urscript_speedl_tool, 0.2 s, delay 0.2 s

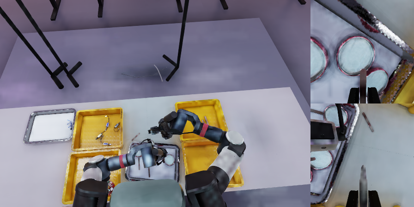R 26 1084 417, -36 92 15, -25 -26 93, 10. L 17 1207 286, 28 94 19, 84 -34 42, 7. Camera 1274, -1 87 49, 100 1 0

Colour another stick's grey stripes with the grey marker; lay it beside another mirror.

speedl(in_tool([0.000, 0.000, 0.000, 0.00, 0.00, 0.00]), a=5) # right
rq_move(255) # right
speedl(in_tool([-0.059, -0.023, -0.002, 0.50, 0.05, 0.70]), a=5) # left
rq_move(255) # left
